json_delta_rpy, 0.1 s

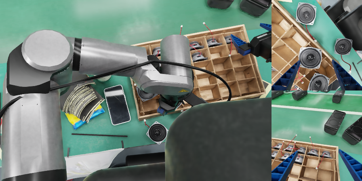R 431 -312 226, 75 23 -62, 29 -96 -1, 101. L 251 -64 130, -11 -14 -98, -80 60 0, 78. Camera 122 70 873, 23 -2 -97, -9 -100 0

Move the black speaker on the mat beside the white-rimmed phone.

{"left": {"position": {"x": -22.6, "y": 15.6, "z": -6.7}, "rotation": {"roll": 0.1, "pitch": 0.4, "yaw": -1.1}}}
